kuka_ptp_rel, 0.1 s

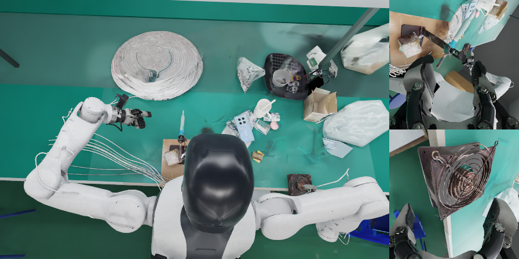R joints -118 25 18 -109 -76 55 -6, 104 -550 54, 58 0 -81, 81 0 58, 110. L joints -24 -10 27 -97 -67 18 -60, 399 269 293, 15 -77 -62, 39 -53 75, 52. Camera 20 40 1330, 31 0 -95, 4 -100 1

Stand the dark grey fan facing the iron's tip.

R: PTP_REL {A1 3.19, A2 -1.13, A3 -2.36, A4 0.54, A5 -1.61, A6 -0.33, A7 0.52}
R: GRIP(108.7)
L: GRIP(52.1)
